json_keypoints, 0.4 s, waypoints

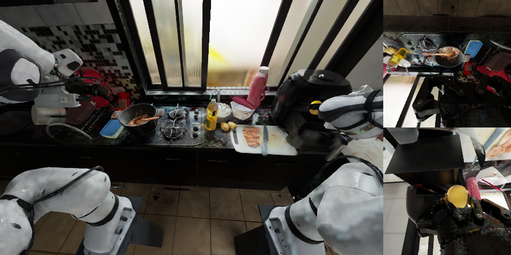R 506 -634 263, 76 -7 -65, 9 100 -1, 55. L 353 445 414, 51 -1 -86, -3 100 -3, 87. Camera -107 -5 717, 70 7 -71, 6 -100 -4
{"right": {"points": [415.5, -625.4, 341.3, 502.9, -671.4, 263.4, 509.3, -596.3, 262.8]}, "left": {"points": [291.8, 446.7, 516.9, 351.2, 498.9, 411.9, 354.3, 391.6, 415.3]}}

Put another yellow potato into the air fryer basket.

{"right": {"points": [416.7, -668.6, 314.5, 509.6, -695.5, 241.3, 513.0, -660.7, 241.2]}}
